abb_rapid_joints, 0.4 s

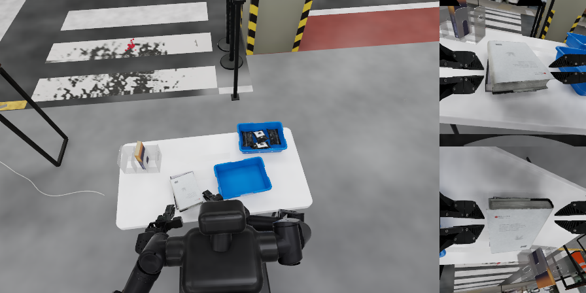R joints -25 -31 79 -116 42 49 25, 394 78 75, 61 48 -63, 64 17 75, 12. L joints 48 30 7 -134 -51 15 -27, 327 273 76, 77 -12 -63, -64 -16 -75, 11. Camera -168 0 1443, 55 -2 -84, -6 -100 -2
T_ROB_R: MoveAbsJ [-24.9,-31.1,78.9,-116.4,42.0,48.9,24.8], vmax, fine, tool0;
T_ROB_R: g_MoveTo 12.4;
T_ROB_L: MoveAbsJ [48.0,30.4,7.2,-134.3,-51.4,14.9,-27.1], vmax, fine, tool0;
T_ROB_L: g_MoveTo 11.4;

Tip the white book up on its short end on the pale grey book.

T_ROB_R: MoveAbsJ [-23.2,-28.6,80.3,-111.9,42.9,47.3,20.6], vmax, fine, tool0;
T_ROB_L: MoveAbsJ [45.4,29.0,2.6,-130.7,-54.4,14.8,-24.1], vmax, fine, tool0;
